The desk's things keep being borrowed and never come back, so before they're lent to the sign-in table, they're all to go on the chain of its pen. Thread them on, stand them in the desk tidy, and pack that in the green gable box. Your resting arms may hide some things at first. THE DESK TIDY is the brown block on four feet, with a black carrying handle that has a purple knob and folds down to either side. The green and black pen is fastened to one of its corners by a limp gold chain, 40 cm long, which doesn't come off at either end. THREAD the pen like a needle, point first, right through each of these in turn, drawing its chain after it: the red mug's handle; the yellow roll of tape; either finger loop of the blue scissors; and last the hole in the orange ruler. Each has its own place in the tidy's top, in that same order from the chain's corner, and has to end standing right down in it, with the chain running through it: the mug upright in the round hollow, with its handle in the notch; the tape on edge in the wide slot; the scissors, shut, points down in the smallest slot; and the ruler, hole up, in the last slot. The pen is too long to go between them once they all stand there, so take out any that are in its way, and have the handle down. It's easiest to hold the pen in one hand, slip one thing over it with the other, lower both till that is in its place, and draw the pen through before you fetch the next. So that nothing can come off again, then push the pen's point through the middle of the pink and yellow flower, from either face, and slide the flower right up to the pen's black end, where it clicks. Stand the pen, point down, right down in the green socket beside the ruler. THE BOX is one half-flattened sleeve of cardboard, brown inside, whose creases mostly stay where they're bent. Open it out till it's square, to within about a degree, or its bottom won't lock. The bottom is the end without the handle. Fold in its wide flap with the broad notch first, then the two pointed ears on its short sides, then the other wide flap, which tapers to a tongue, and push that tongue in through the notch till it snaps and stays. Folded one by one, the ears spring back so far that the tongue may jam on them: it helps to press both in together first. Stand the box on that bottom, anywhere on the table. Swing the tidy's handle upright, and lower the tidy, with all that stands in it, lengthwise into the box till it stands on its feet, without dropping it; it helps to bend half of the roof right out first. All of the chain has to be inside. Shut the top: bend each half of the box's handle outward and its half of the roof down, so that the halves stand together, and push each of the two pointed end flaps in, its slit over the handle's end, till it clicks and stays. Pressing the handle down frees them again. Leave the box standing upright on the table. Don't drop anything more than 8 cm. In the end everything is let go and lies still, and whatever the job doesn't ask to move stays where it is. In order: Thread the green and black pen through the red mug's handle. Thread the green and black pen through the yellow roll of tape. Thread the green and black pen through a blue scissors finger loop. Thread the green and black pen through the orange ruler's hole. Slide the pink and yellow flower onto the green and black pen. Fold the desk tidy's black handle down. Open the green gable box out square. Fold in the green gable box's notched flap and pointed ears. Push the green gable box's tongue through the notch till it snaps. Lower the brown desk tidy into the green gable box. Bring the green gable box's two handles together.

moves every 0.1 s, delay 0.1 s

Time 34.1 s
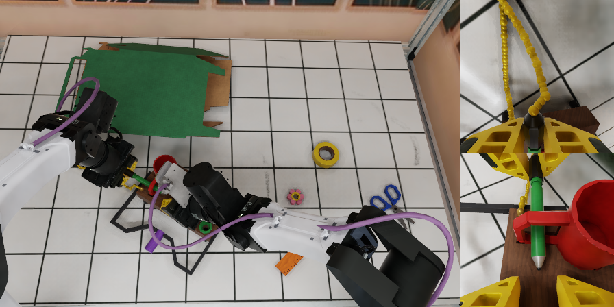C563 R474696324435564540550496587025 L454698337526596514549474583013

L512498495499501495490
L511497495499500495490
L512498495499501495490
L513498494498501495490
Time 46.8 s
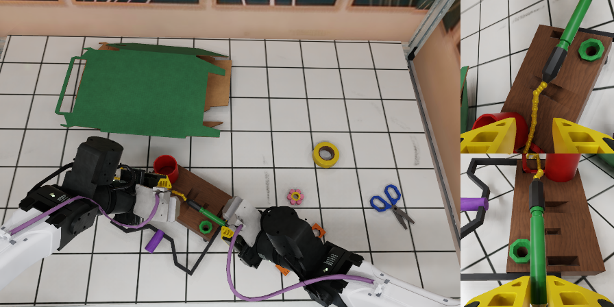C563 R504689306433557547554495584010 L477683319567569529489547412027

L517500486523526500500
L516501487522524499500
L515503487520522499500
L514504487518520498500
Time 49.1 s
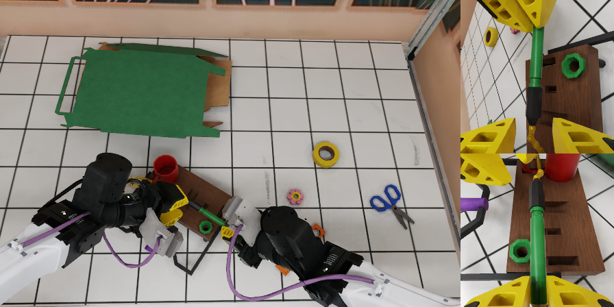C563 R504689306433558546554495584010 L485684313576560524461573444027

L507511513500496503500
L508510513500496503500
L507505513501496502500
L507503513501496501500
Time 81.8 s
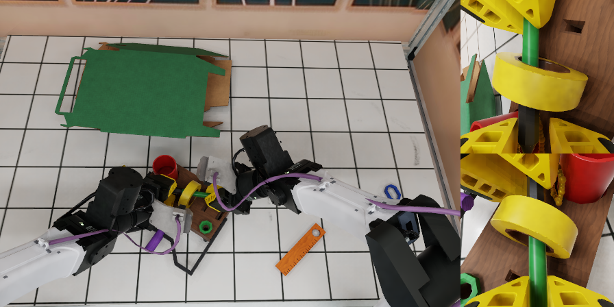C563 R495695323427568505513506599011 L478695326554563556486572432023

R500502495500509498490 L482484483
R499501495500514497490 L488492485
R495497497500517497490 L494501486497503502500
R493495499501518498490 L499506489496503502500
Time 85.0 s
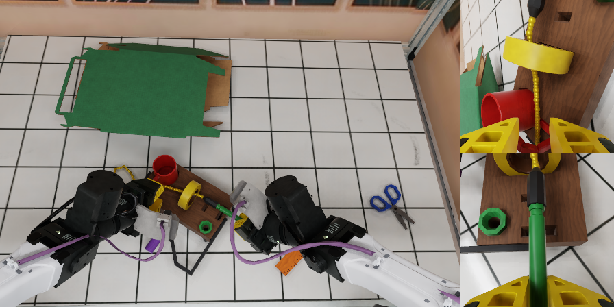C563 R511694309442575533554504584011 L472690322554563556486572432023

R501504497
R501504497
R501503497
R501503497
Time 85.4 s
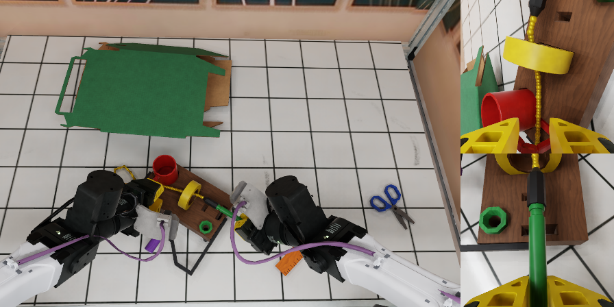C563 R511694309442575533553504584011 L472690322554563556486572432023

R501502498
R500502499
hold
hold
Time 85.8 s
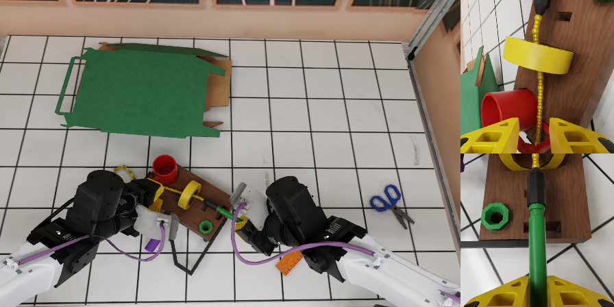C563 R512695308442575532552504585011 L472690322554563556486572432023

hold
R513499496500496500490 L510493497494502498506
R525498491500491500490 L521485493487505496506
R535496487501487501490 L530482491481507493500
R535493482501483502490 L538484487477509491500
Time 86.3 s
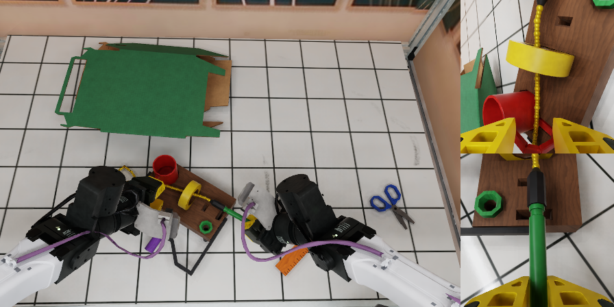C563 R515695308442575531551505586011 L473689322554565553485570430028

R533494478501480502490 L537498480472510491500
R533496475500479501490 L536506476470510492500
R520499476499482501490 L536505476470510492500
R507500480498486501490 L538501476470510491500
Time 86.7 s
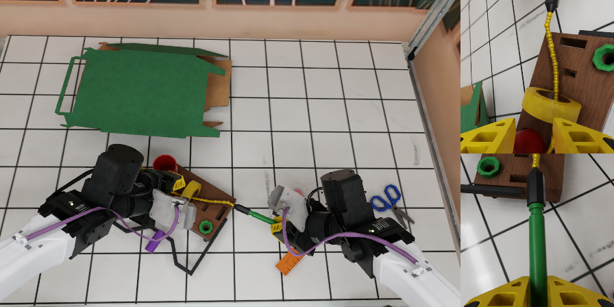C563 R530692306438574526541503591011 L484683320565568534483556419028

R497498485499489502490 L539500477470510491500
R495497491499493502490 L538501477470510491500
R495497493499496502490 L536503477471510491500
R496497495499497501490 L532505477473509492500
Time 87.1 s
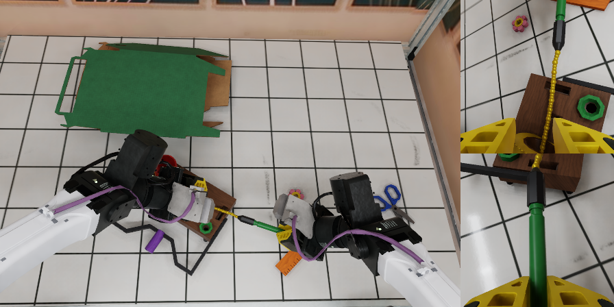C563 R531693303435574520532503595011 L495683317572568512479538410028

R497497497 L527504479476507493500
R498497499 L523504482479506494500
R498496500 L519504485482505495500
R498496502 L517505487484505496500
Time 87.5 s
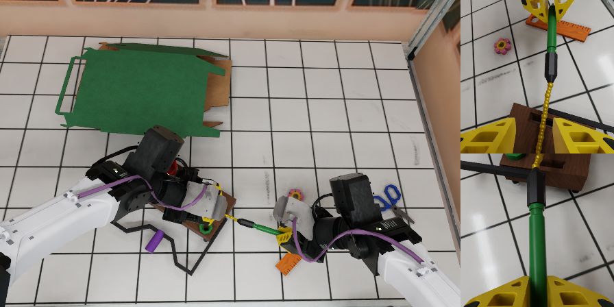C563 R531693302435574518531505595011 L502684313576565496475523406028

R498496502 L515505488486505497500
R498496503 L514505488487504497500
R499496503 L514505488487504497500
R499497503 L514506489487504497500
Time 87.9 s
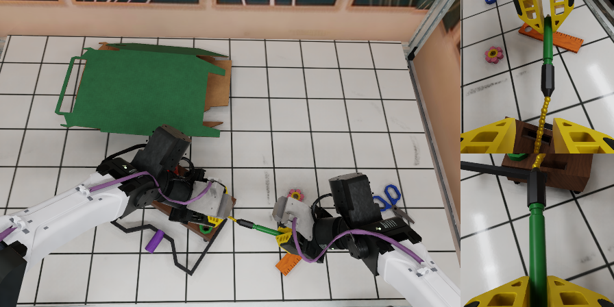C563 R531693301435574517531505595011 L505685312578562489473517405028

R500498502 L513504491489503498500
L510502493491503498500
L508500493493502498500
L507501494493502499500
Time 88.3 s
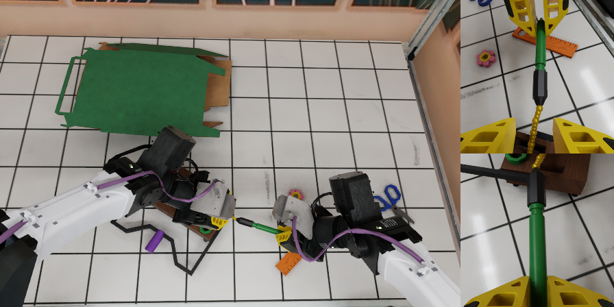C563 R531692302434573518531504595011 L507686311578561485472513405028

L506502494493502499500
L506502494493502499500
L505502494494501500500
L503502495496501500500
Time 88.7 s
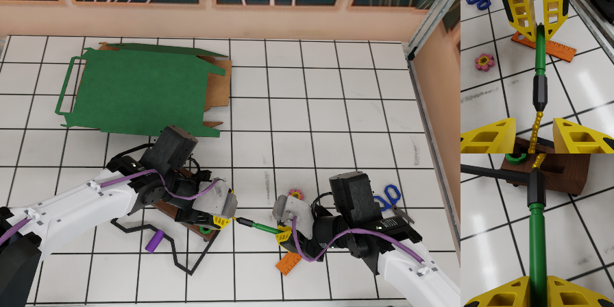C563 R531692302434573518531504595011 L508686310578559482471510405028

L501500497
hold
hold
hold
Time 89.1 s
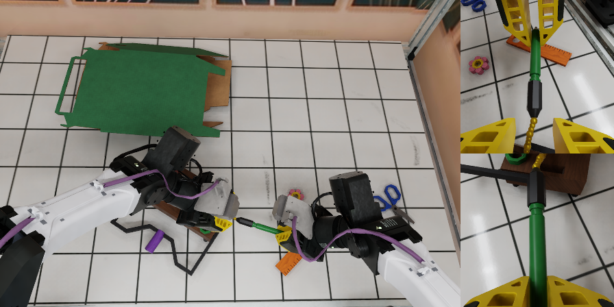C563 R531692302434573518531504595011 L509686309579559480470508405028

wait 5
L505506500
L510510500500501500500
L510509500
L513507500
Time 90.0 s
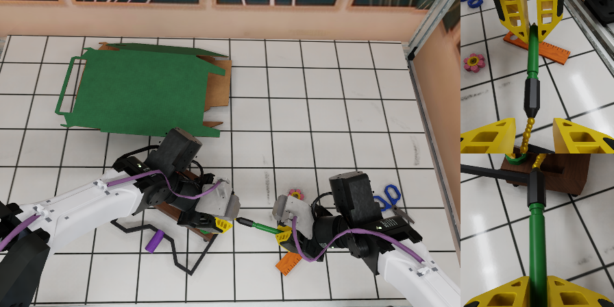C563 R531692302434573518531504595011 L509689308577559478469505405028

L513502501503500498500
L514501502503500498500
L511501503503499498500
L510502504503499498500
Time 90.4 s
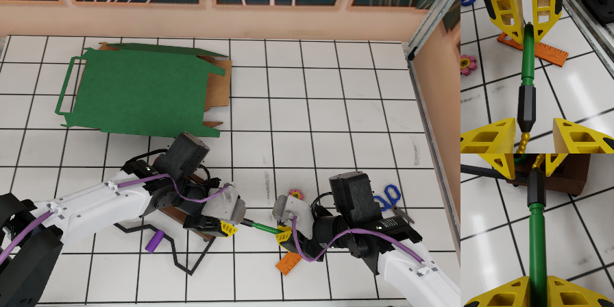C563 R531692302434573518531504595011 L512691307577559476468503405028

L510502503504499498500
L511504502504499499500
L511505501503499499500
L508504503503499500500
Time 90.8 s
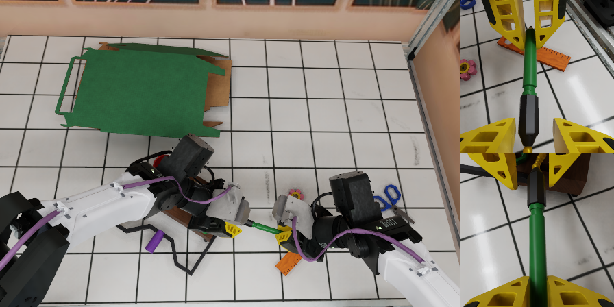C563 R531692302434573518531504595011 L514692307578558476468504405028

L505503504503498500500
L503501505504498500500
L504499505504499499500
L503500505504499499500
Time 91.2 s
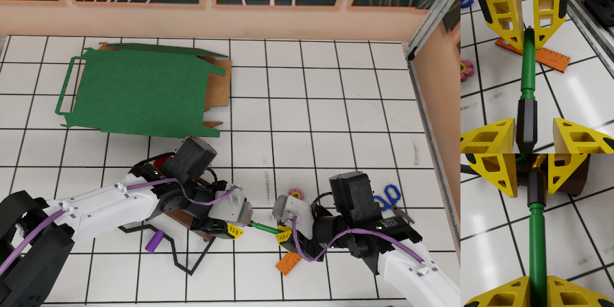C563 R531692302434573518531504595011 L515693306578558476468503405028

L503500505504499499500
L503500504504499500500
L502500502
hold
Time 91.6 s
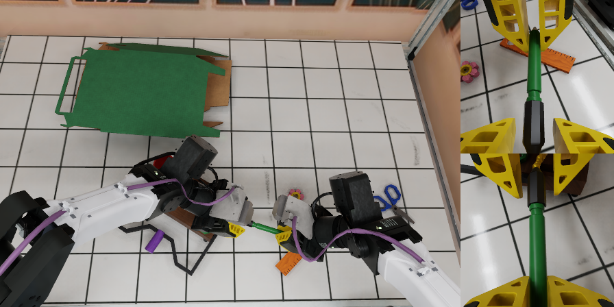C563 R531692302434573518531504595011 L515692307578559478469506405028

hold
hold
hold
hold
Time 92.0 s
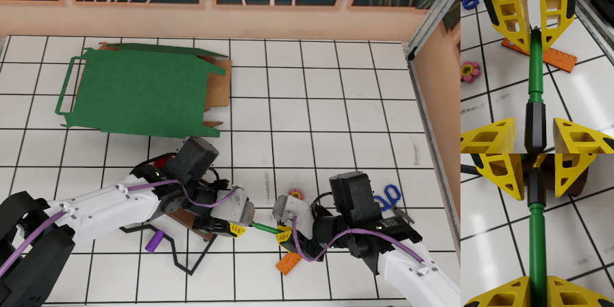C563 R531692302434573518531504595011 L516693308578559479469507405028

L499500499499500500473
L499500499499500500472
L499500500500500500488
L499500500500500500488
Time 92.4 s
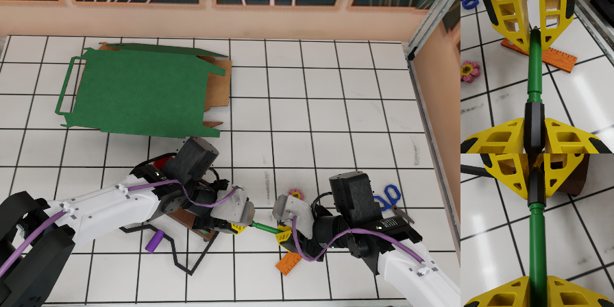C563 R531692302435573518531504595011 L516693307578559479469507405013

L499500500500500500488
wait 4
R500501499500500500518
R500500499500500500518
R500501499500500500514
hold
hold
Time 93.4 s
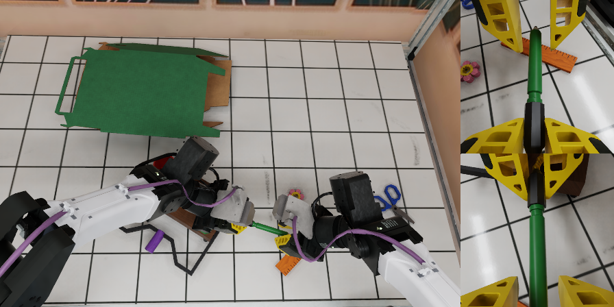C563 R531692302434573518531504595027 L516693307578559479469507405013

hold
R512492498498501499500
R523482496498501498500
R522481497
R525489500495501494500 L490498494
R528503501489503489500 L479496488500502500490
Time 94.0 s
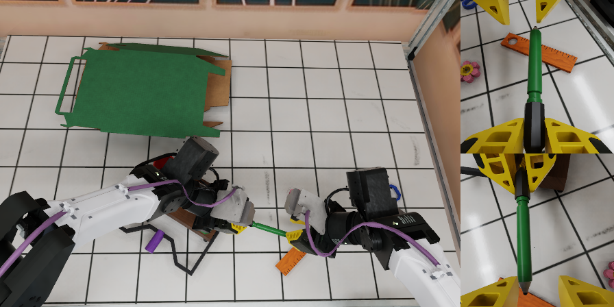C563 R536687304436574521534503594027 L516693307578559479469507405013

R536509506485506484500 L471491486501503501490
R541513508485508481500 L467482488502504500490
R544514508485508479500 L466478492503506500490
R546515507484508478500 L464480490501508501490
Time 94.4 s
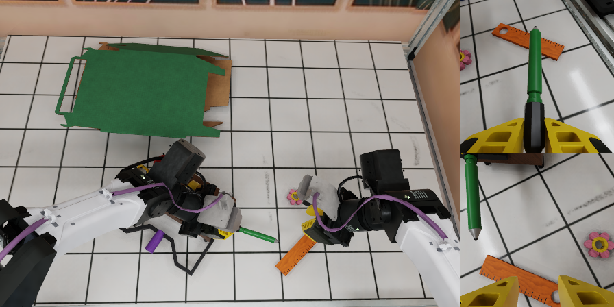C563 R546687308447583517542508591027 L508692305576561479469507405013

R547515507483508478500 L463483489500509502490
R547514506483509478500 L464481490499510503490
R547514505483509478500 L466475494500511502490
R547513505482509477500 L469469498501512501490
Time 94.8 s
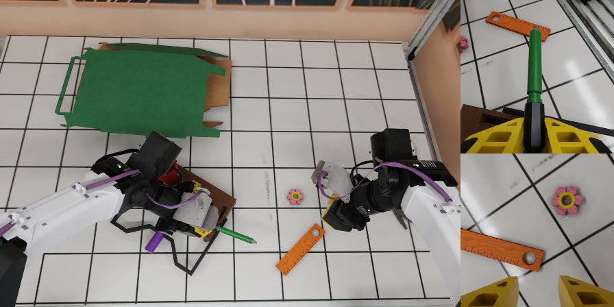C563 R558689314465593511552510585027 L497689305573564476464507407013

R548513505481510477500 L470467500502513501490
R549513504481511477500 L470469499500513502490
R550513502481512477500 L472472501499513503490
R550512501480513477500 L474476503497513504490
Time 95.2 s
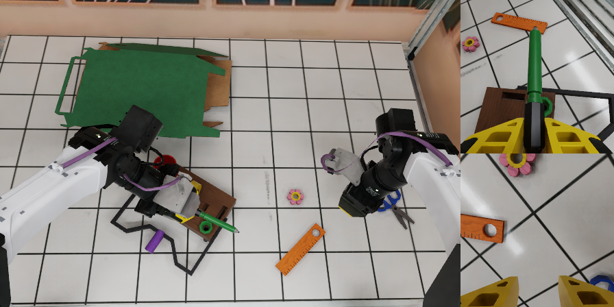C563 R570692320484599501561509579027 L489679310570567475456513411014

R549511501480513477500 L479483507495512505490
R549510501480513477500 L483486510494511507490
R537508494483510483500 L487491502494509506490
R535507492483509484500 L494494501494507505490
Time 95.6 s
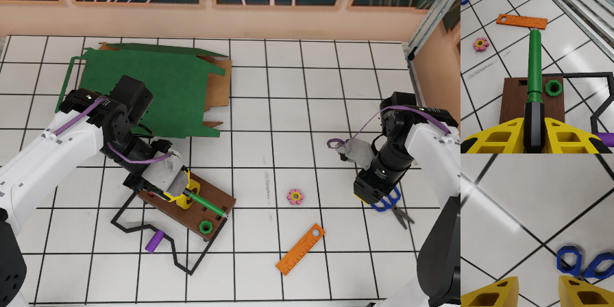C563 R581694325499600491570507571027 L485673317567569471449515415014

R532506490483509484500 L498496500493505505490
R532507493484509484500 L503497506494504504490
R525506489486507488500 L501499502494503504490
R523505487486506489500 L498501495494503504490
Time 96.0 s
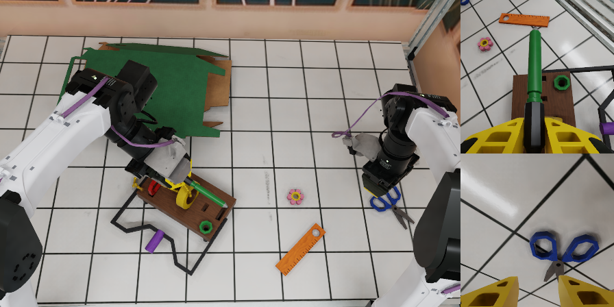C563 R589696328511598482576503565027 L486670322564570469445514418014

R522503487487506490500 L495501491494502504490
R521504489487505490500 L496501491494502503490
R520505488487505491500 L496501493494501502490
R518505487487505491500 L497501493495501502490
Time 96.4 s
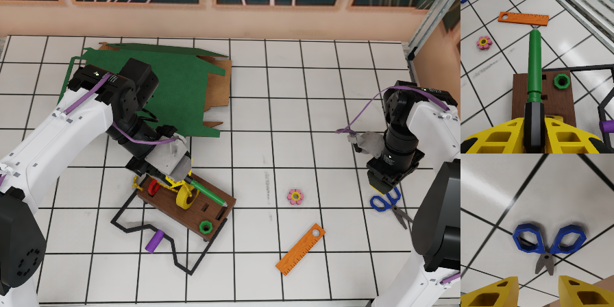C563 R594696329517596478579501562027 L486670322563571468444512418014

R517505488488505491500 L497501494495501502490
R517504487488505492500 L498501494496501502490
R517504487488504492500 L498501497497501501490
R514504486488503494500 L499501498
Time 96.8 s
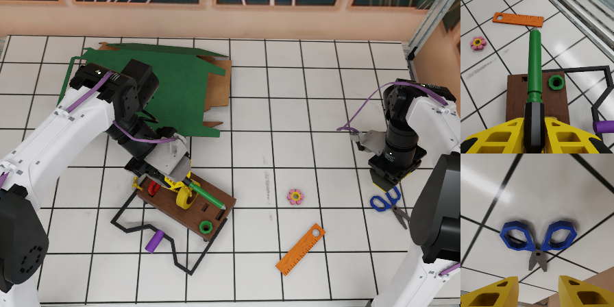C563 R596697331520594474580499559027 L485671321561570465443509418014

R511504485489502495500 L500500499
R509503484490502495500
R509503484490502496500
R508503485490502496500
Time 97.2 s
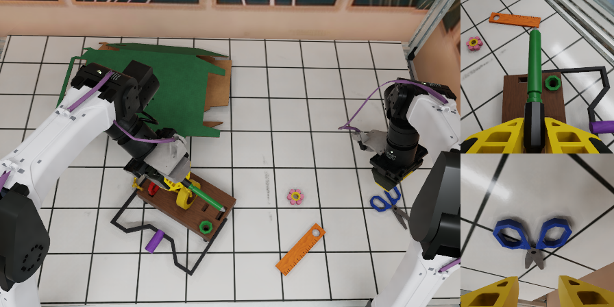C563 R598697331522594473581498559027 L485671321561570463442507418014

R508503485490502496500
R507503487492501497500
R505501491495501498500
R502499494497500499500
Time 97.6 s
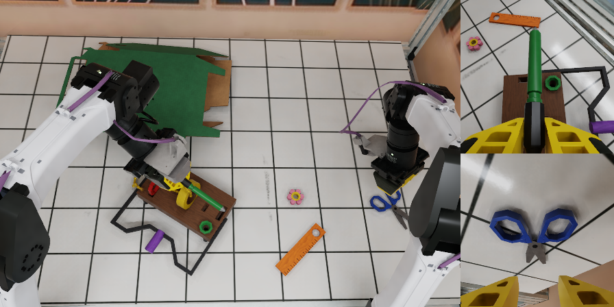C563 R599698328523591467582500558027 L485671321561570463443507418014

R500500497
hold
hold
hold
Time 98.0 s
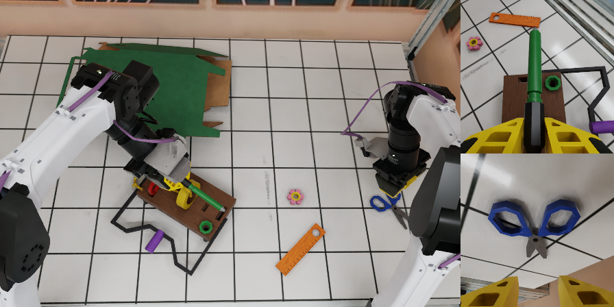C563 R600697327524590464582500557027 L485671321561570463442507418014

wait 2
R499506501500500500540
R498512501500500500540
R498517501501500500540
R498521501501500500526
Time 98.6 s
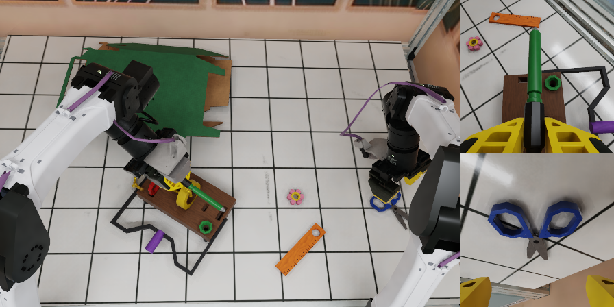C563 R600698326524590463582501557071 L485671321561570463442507418014

R498524502502500500516
R498525503
R498520504503500500500
R499517504504500500500
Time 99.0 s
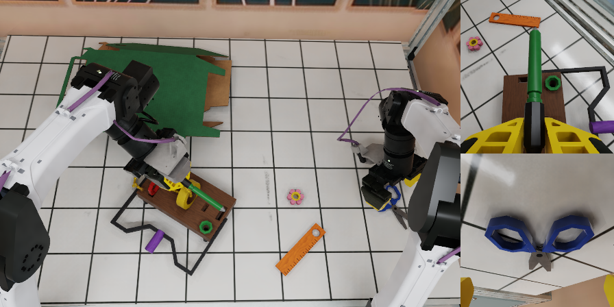C563 R600703326524589462582503557091 L485671321561570463442507418014

R499516505504500500500
R498517504503500500500
R498517504
R498518503
